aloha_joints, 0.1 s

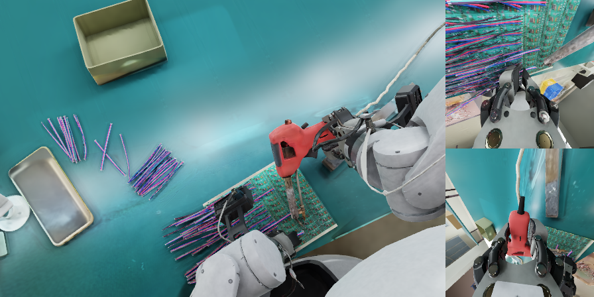R joints 19 -67 -50 -131 137 -38 -69, 318 -133 107, 55 -8 -83, -83 -1 -55, 39. L joints 96 -71 -52 -120 52 43 -70, 182 19 18, 4 -43 -90, 8 -90 43, 0. Camera 175 149 850, 25 -12 -96, -44 -90 0
[1.678, -1.233, -0.905, -2.087, 0.907, 0.746, -1.214, 0.00, 0.330, -1.173, -0.874, -2.292, 2.384, -0.669, -1.207, 0.32]

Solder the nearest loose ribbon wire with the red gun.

[1.692, -1.234, -0.917, -2.072, 0.901, 0.728, -1.201, 0.00, 0.319, -1.184, -0.883, -2.293, 2.375, -0.685, -1.208, 0.00]
